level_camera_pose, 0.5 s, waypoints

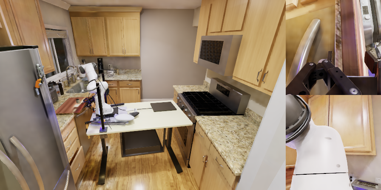R -848 889 1761, -70 30 -65, -39 -92 -1, 62. Camera 893, 0 38 92, 100 0 0
R288722690430530435461408499062

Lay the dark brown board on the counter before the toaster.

R300718692430530435461408499062
